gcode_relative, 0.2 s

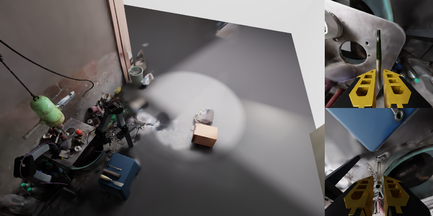R -10 -135 24, 0 0 -100, 34 94 0, 15. L 182 200 55, 0 0 -100, -59 81 0, 9. Camera -842 3 1418, 43 -46 -78, -74 -68 0

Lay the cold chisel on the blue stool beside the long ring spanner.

T1 G91 G1 X-14.2 Y1.5 Z-5.6 A0.1 B0.1 C8.5 S0.0
T2 G91 G1 X-24.9 Y-14.1 Z1.9 A-0.7 B-0.4 C-1.4 S0.0
